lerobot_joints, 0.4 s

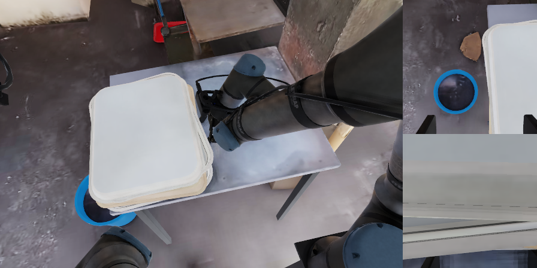R joints -59 -111 -124 -19 113 -61, 481 -56 35, 3 49 -87, 100 6 7, 88. L joints -47 -55 -109 -86 72 41, 376 367 417, 46 -2 -89, -2 -100 1, 88. Camera -2 -2 723, 57 -6 -82, -19 -98 -7
{"right_j1.pos": -59.3, "right_j2.pos": -111.2, "right_j3.pos": -124.0, "right_j4.pos": -18.5, "right_j5.pos": 113.2, "right_j6.pos": -60.8, "right_grip.pos": 100, "left_j1.pos": -46.5, "left_j2.pos": -54.7, "left_j3.pos": -109.3, "left_j4.pos": -86.4, "left_j5.pos": 72.2, "left_j6.pos": 41.2, "left_grip.pos": 100}

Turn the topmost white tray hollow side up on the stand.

{"right_j1.pos": -56.8, "right_j2.pos": -112.1, "right_j3.pos": -122.8, "right_j4.pos": -17.6, "right_j5.pos": 112.5, "right_j6.pos": -58.2, "right_grip.pos": 100, "left_j1.pos": -46.5, "left_j2.pos": -54.7, "left_j3.pos": -109.3, "left_j4.pos": -86.4, "left_j5.pos": 72.2, "left_j6.pos": 41.2, "left_grip.pos": 100}
